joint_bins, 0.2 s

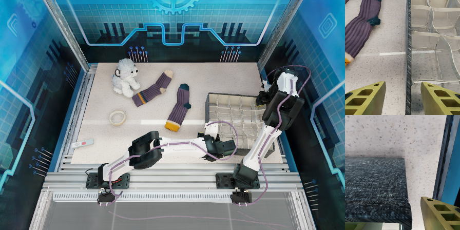R joints -28 130 112 -72 0 -22, 391 -504 69, -2 1 -100, -8 -100 -1, 42. L joints -81 133 108 -47 -48 -68, 206 -169 95, 77 -6 -64, -8 -100 1, 43. Camera -174 3 956, 50 0 -87, 0 -100 0

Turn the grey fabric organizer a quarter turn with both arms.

128 125 129 127 132 129 178 128 125 128 129 125 121 177
